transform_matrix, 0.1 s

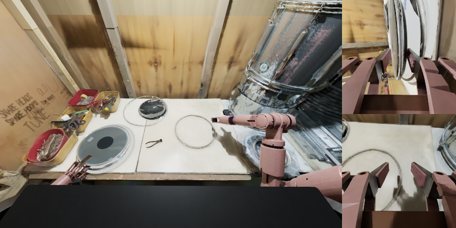R 538 -285 93, 67 10 -74, 13 -99 -2, 50. L 293 419 43, 92 -21 -32, -31 8 -95, 36. Base. Camera 59 1 643, 69 0 -73, 1 -100 0
right matrix: 0.732 0.129 0.668 0.538 0.085 -0.991 0.099 -0.285 0.675 -0.015 -0.737 0.093; gripper: 0.050
left matrix: -0.227 -0.309 0.923 0.293 -0.974 0.079 -0.213 0.419 -0.007 -0.948 -0.319 0.043; gripper: 0.036
base: 0.000 0.000 0.000

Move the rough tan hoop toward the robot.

left matrix: -0.227 -0.338 0.913 0.294 -0.974 0.086 -0.210 0.418 -0.008 -0.937 -0.349 0.043; gripper: 0.043
